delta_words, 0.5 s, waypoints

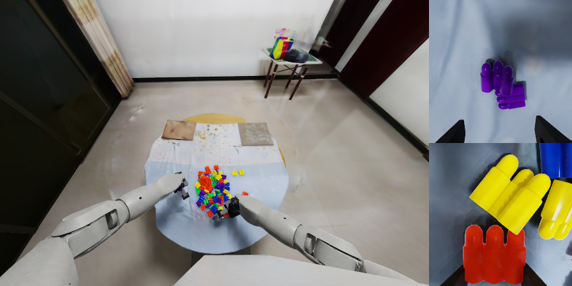R 102 1036 184, -16 99 -7, -40 0 92, 40. L -248 963 334, -20 97 14, -82 -9 -57, 52. Base. Camera 1059, 0 80 60, 100 0 0

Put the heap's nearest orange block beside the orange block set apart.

R right 19 up 56 away 12 tipaway 0 close 5 L open 1 B500500500
